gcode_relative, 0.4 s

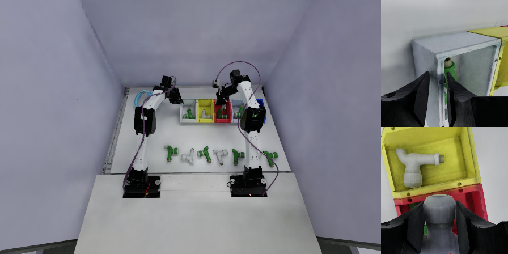R 507 -160 133, 12 71 -70, 98 -21 -5, 39. L 550 93 79, 45 -49 -75, -3 -84 54, 22. Camera -197 32 965, 52 -1 -86, -1 -100 0

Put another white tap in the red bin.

T1 G91 G1 X3.6 Y-9.1 Z-9.8 A0.1 B0.1 C-0.3 S10.1
T2 G91 G1 X0.0 Y0.0 Z0.0 A0.0 B0.0 C0.0 S2.4
